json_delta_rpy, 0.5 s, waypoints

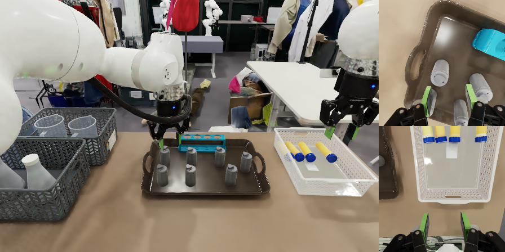R 498 -400 208, -1 1 -100, -1 -100 -1, 54. L 611 69 97, 0 1 -100, 46 -89 -1, 54. Camera -17 0 532, 86 0 -51, 1 -100 0

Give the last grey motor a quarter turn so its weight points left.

{"right": {"position": {"x": 0.0, "y": 0.0, "z": 0.1}}, "left": {"position": {"x": -1.3, "y": 15.4, "z": -2.6}, "rotation": {"roll": 0.0, "pitch": -0.4, "yaw": -12.3}}}
